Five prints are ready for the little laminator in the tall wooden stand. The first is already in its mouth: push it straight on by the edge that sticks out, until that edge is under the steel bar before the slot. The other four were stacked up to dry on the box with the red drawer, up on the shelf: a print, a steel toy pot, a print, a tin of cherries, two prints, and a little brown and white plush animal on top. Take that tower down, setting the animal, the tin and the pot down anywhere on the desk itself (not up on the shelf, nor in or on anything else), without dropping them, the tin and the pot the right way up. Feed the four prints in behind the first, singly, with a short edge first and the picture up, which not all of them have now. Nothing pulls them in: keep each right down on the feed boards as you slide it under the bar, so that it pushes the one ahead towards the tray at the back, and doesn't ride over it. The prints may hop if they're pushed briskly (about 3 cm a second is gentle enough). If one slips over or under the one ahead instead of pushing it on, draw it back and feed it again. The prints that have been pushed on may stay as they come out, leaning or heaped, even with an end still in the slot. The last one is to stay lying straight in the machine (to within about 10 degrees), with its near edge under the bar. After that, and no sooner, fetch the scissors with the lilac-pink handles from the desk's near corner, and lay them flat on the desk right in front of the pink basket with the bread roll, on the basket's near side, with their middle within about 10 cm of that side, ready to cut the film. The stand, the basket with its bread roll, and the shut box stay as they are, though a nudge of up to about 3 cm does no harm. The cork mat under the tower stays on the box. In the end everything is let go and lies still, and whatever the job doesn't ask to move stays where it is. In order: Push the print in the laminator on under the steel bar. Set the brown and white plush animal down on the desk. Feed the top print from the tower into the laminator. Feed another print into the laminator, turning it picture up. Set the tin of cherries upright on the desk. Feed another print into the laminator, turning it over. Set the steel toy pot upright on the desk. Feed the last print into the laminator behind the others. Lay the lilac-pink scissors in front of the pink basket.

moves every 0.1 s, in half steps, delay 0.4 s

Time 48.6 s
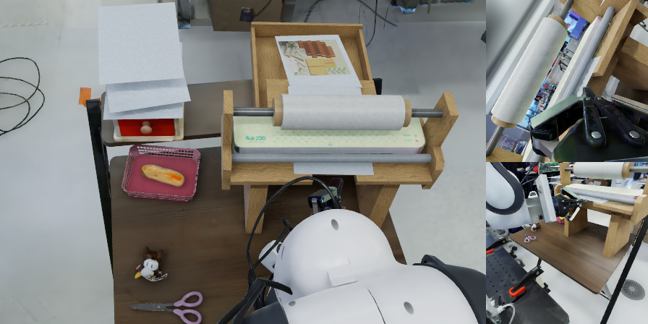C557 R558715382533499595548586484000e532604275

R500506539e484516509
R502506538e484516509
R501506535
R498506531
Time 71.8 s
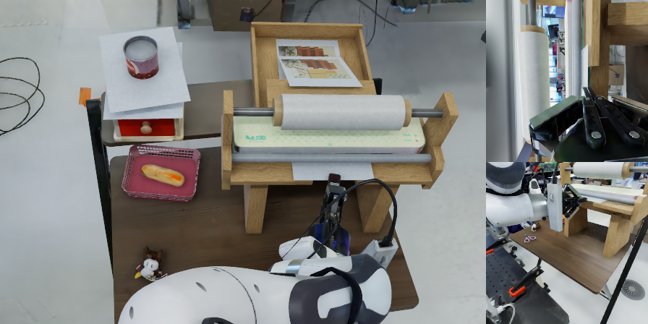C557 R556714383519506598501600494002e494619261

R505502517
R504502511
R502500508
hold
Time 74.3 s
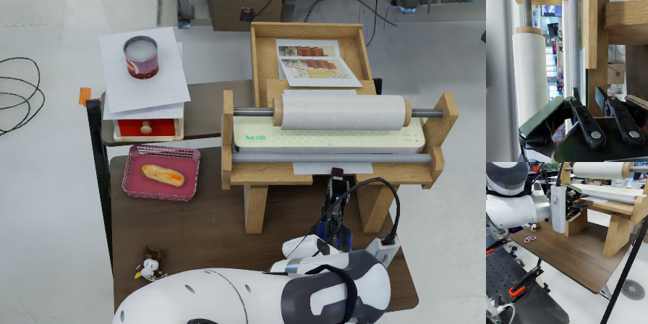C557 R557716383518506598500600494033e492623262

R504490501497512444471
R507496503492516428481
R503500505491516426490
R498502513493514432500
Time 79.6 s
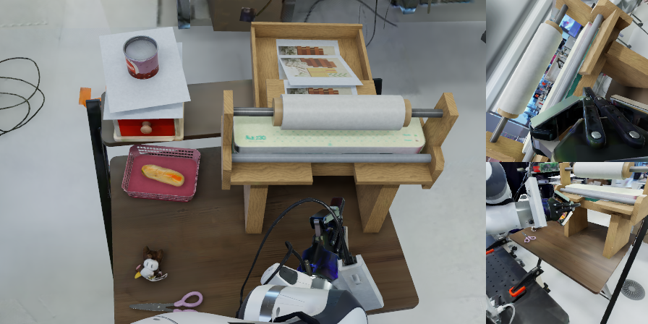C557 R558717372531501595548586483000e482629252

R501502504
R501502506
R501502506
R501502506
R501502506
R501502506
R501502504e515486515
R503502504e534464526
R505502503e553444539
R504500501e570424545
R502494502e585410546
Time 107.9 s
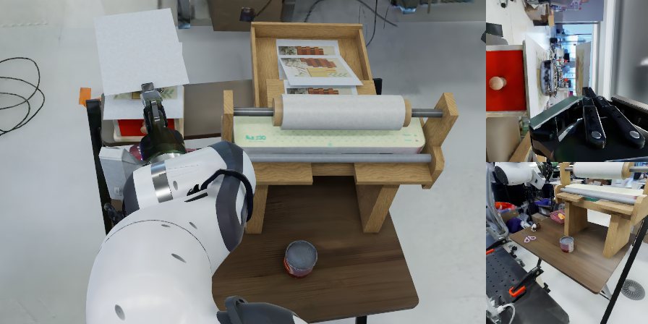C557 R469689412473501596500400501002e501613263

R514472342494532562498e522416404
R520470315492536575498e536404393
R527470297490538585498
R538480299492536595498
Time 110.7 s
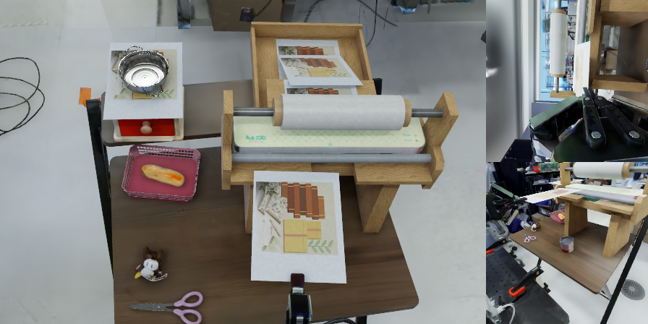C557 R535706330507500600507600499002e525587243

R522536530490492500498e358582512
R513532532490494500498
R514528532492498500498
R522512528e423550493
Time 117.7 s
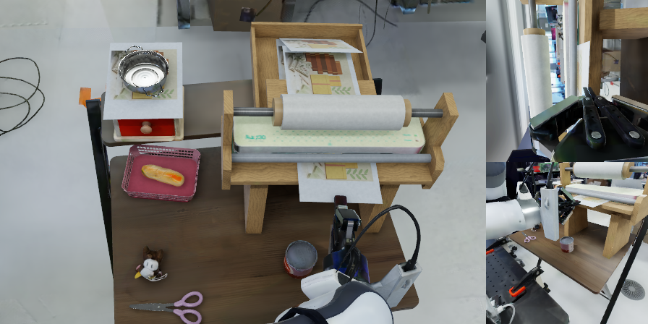C557 R558714372505506600500600494002e477641249

R485502558502492498499e505536527
R484502544502492498499
R482502534502492498499
R483504526502492500499
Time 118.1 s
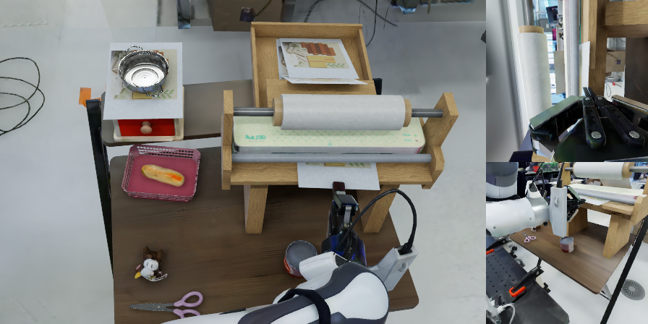C557 R558714380506505600499600495002e478643253

R484502522502492500499
R486502521502492502499
R485502519502492502499
R487502519502492500499
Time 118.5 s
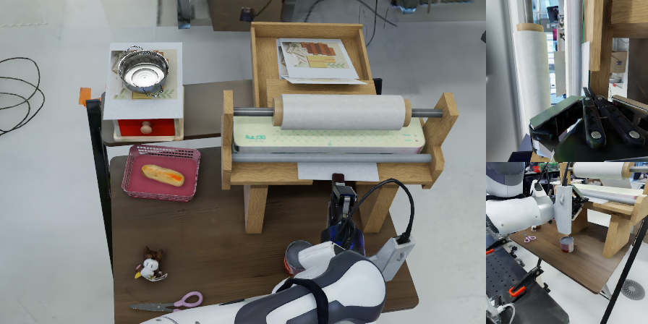C557 R558714383506505600500600495002e479645255

R490502512502494500499
R493502507
R494502501
R496502499
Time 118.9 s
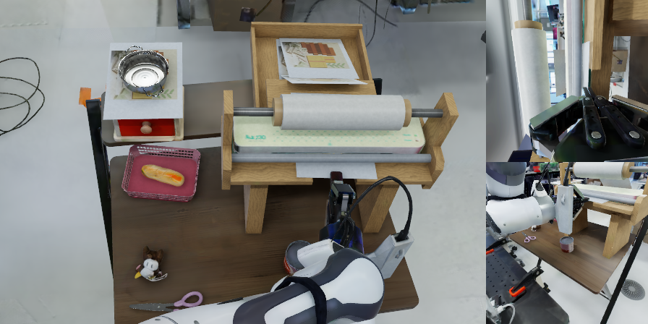C557 R557714384505505600500600495002e479646255

R497502496
R497502496
R499502496
R499502496
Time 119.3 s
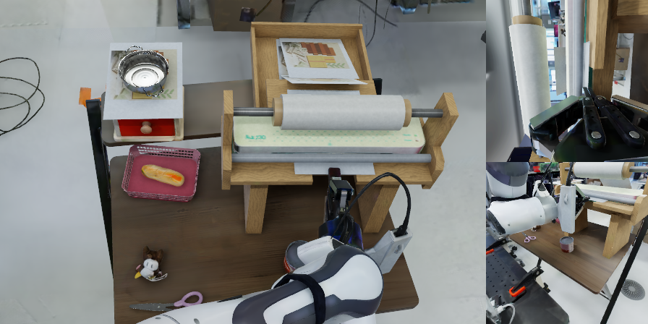C557 R556714386503504600500600496002e479648256

hold
hold
R502498498
R502498498
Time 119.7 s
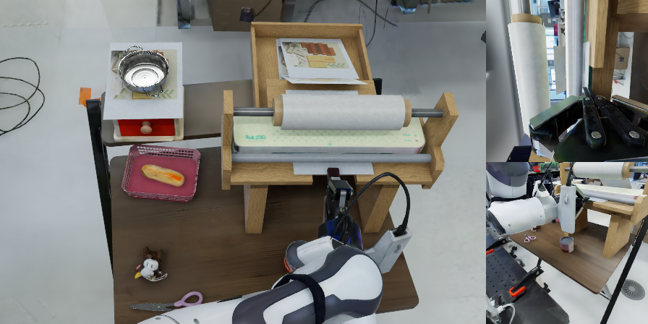C557 R556715386502504600500600496002e479648256

R502498498500500500531
R502498498500500500531
R500498498500500500527
R500498498498500500518
R498500490498500500510
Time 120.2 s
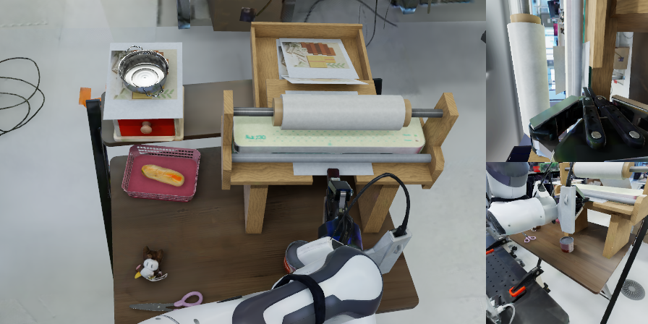C557 R556715386502504600500600496003e479648256

R500500480
R499502464
R498504449
R495502454500500498500
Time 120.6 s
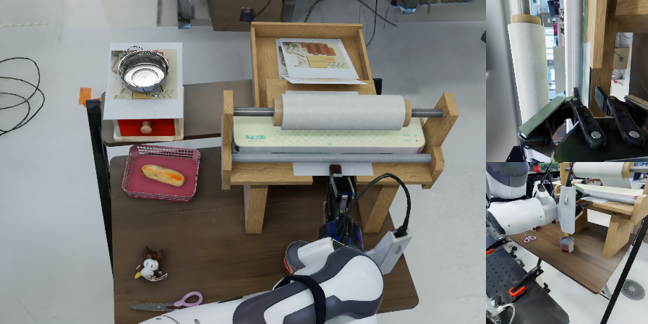C557 R556715386502504600501600496032e479648256

R493498465502502498500
R494494481501510485468
R496492491503516473468
R503494493499528451471e474536450
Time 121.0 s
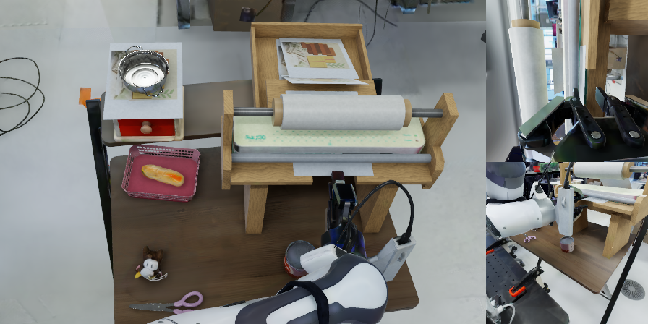C557 R557716382502505600501600495032e478647255

R504496497497536435481e471552445
R501496504497536431490
R498496509497534431500
R500498510497526444500
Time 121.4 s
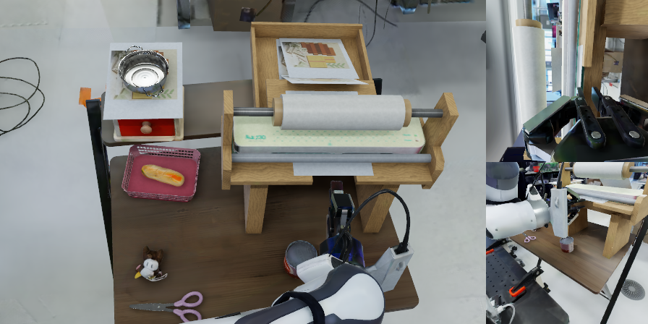C557 R557717379504506600504600494020e477647252

R503498514497520456500e489558484
R502498522498512472500e498536500
R503496528501508484500
R504496532500506492500
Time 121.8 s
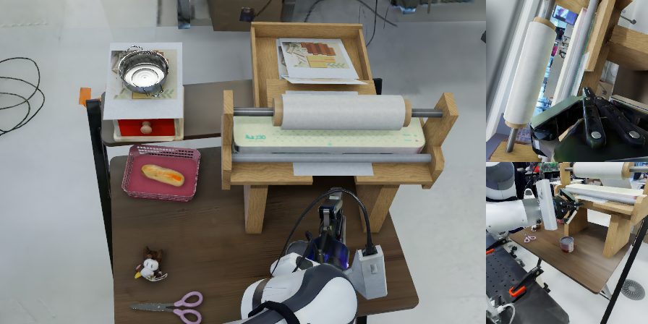C557 R558717377525504597534593488000e474650246

R505496536501506494500
R505496536499506496500e510500529
R503498534499506496500e511498526
R502500532500506498500
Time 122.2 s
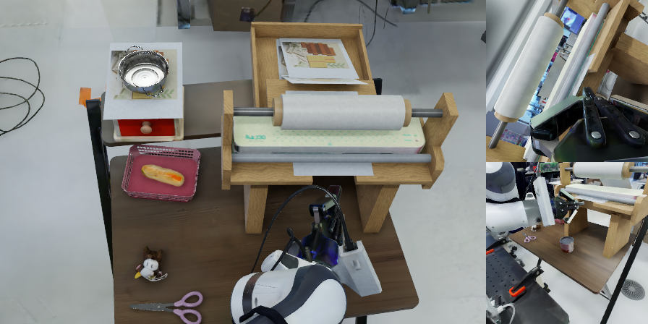C557 R557717379529501596546588485000e473654245

R500498531
R498498529
R498498529
R498498529
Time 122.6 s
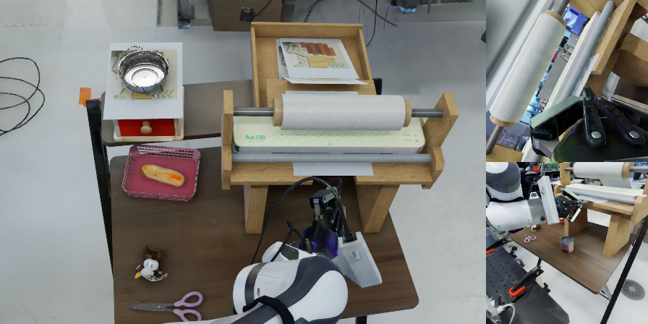C557 R558717382529500596547587485000e474654248

R498500529498506498500
R499500525498506498500e510490520
R498502523498506498500e510488518
R497502515498506498500
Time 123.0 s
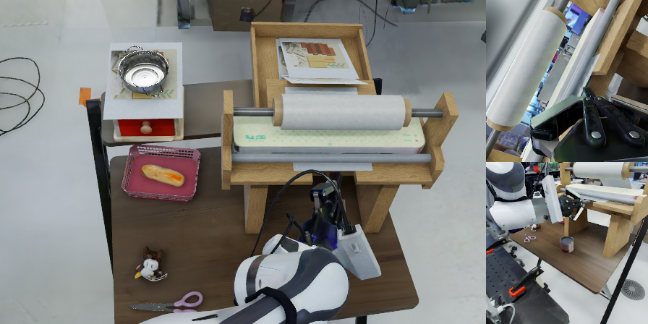C557 R558717386529500596547587486000e475654251

R496504511
R495504507
R495506505
R495506505
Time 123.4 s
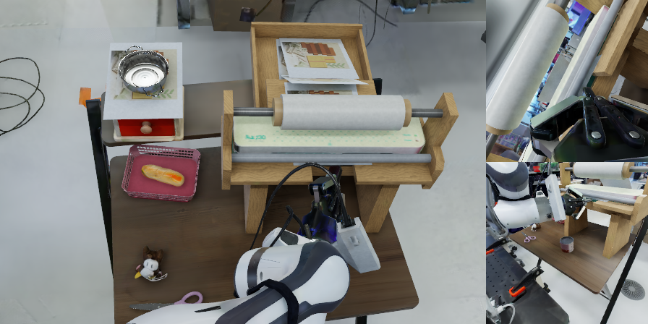C557 R558716389530499596548587486000e476654253

R496506503
R496506503
R498504502
hold
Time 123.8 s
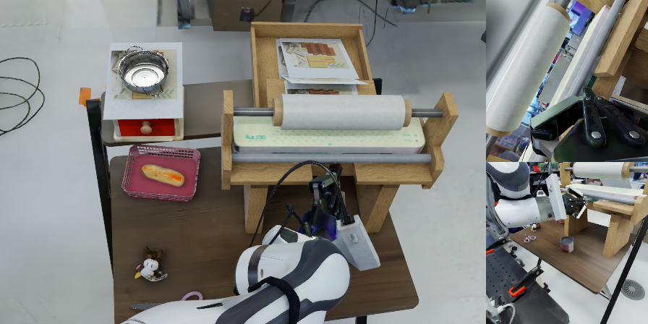C557 R558716390530499595548587486000e477653254

hold
hold
hold
hold
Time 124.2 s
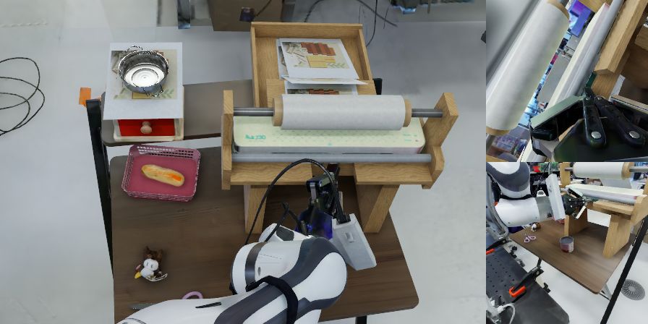C557 R557717390531500595548586484000e477653254

hold
hold
R500498490
R500500480
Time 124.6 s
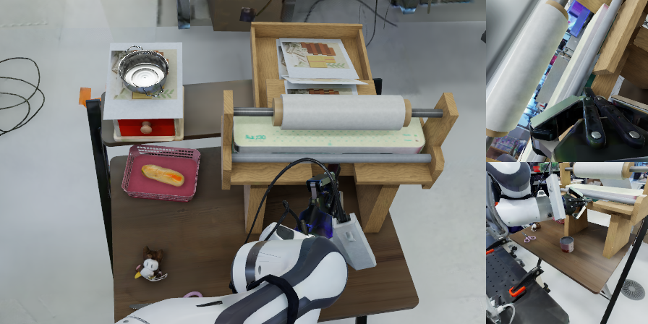C557 R558717390532500595548587484000e477652254

R500500449
R499500421
R486498401498500500500
R472494391e470466410
R448484410495502497532
R429476430492506491532
R398464457485514485529
R373452478480518482520
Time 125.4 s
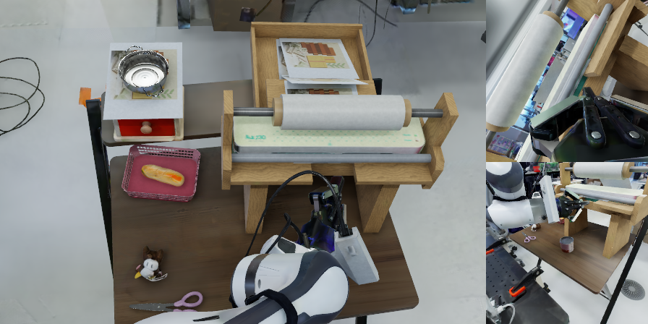C557 R559718382534501594548586482000e475651249

R368448492480520480511e492466418
R386456500482514483500e497470442
R402462501484514483500
R427468500485514485500
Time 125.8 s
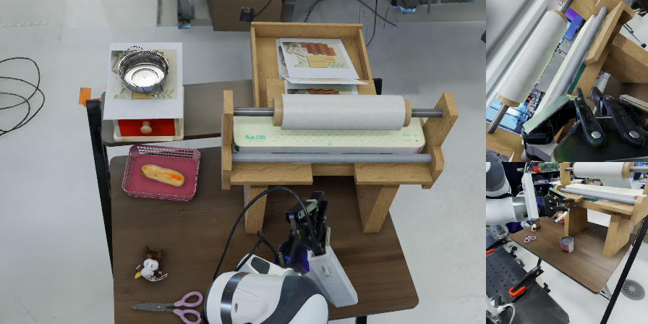C557 R550717373537504593550583476022e472647238

R415466503484516483500e525414493
R426468498485516487500e531406502
R401460495482520483500
R427470490485518487500
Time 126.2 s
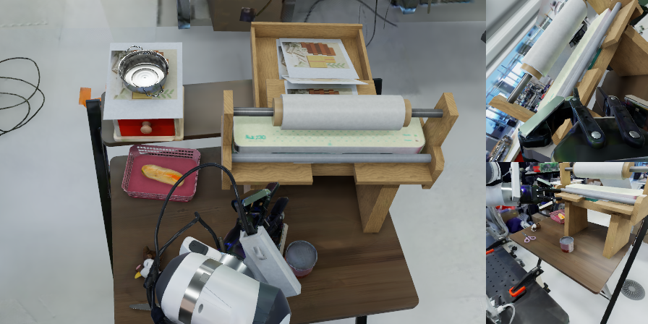C557 R528711372547511587554575462033e471641227

R404470490480520483500
R391468495478522480500
R378466512471514477500
R372464525464502474500e543446561
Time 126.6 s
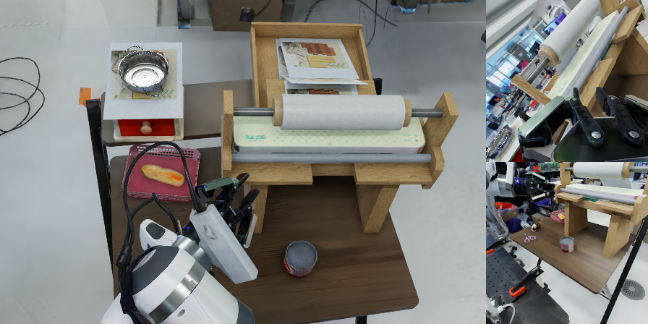C557 R514707374554514583557567452033e474632226

R390466550456480474500e550442568
R407470567450464475500
R423472587442446477500
R426480598437430480500
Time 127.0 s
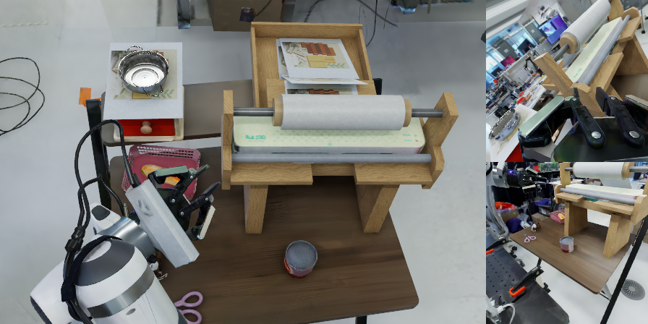C557 R496701374561518577560554440033e479621230

R428486598435424480500
R432494589437426482500
R444504558455444487500
R441516542459452488500
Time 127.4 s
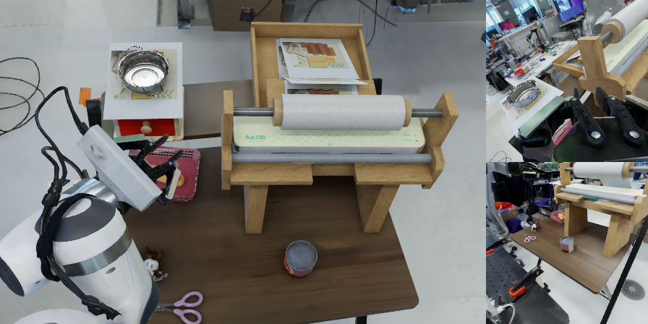C557 R481694386548533581577530443033e487613240

R435532531461454487500
R436550519465460489500
R447558512471470489500
R463568497480482492500
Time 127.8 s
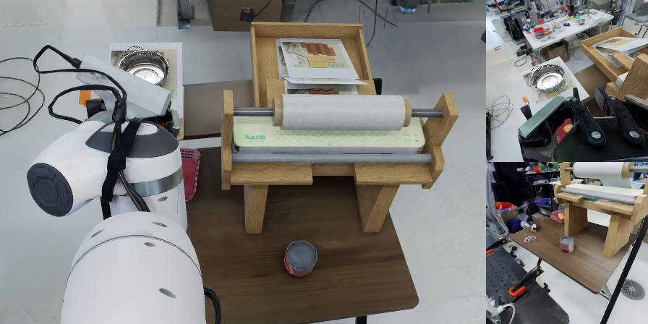C557 R475686402523553582594511467033e502605254

R469576486485492495500
R473582477487496496500
R474584473489500496500
R478584474489500496500
